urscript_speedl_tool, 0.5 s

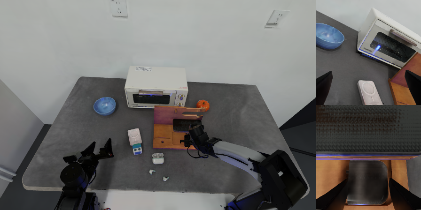R 220 778 397, 3 82 57, 100 -1 -3, 48. L -224 626 302, 16 16 97, 87 -50 -6, 88. Camera 812, 2 77 64, 100 -3 0

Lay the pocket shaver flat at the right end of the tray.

speedl(in_tool([-0.001, 0.022, 0.003, 0.00, 0.00, 0.00]), a=5) # right
rq_move(246) # right
speedl(in_tool([0.000, 0.000, 0.000, 0.00, 0.00, 0.00]), a=5) # left
rq_move(0) # left
